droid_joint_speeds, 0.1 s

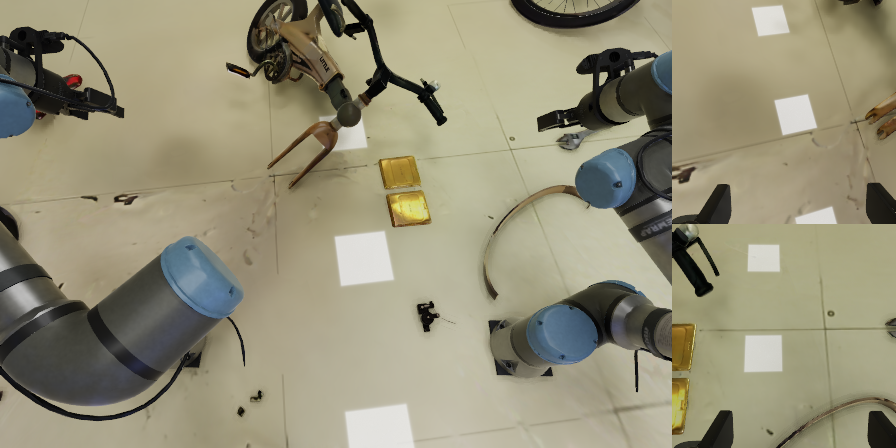R joints -66 -59 -116 -70 79 14, 420 -464 374, 48 0 -87, 11 -99 7, 88. L joints -43 -64 -102 -96 66 48, 401 525 419, 41 -19 -89, -9 -98 17, 88. Camera -142 8 1001, 44 2 -90, 2 -100 -2

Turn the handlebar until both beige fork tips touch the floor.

[0.12, -0.08, -0.04, 0.11, -0.11, 0.02, 0.00, 0.02, -0.12, 0.09, -0.11, -0.04, 0.08, 0.00]
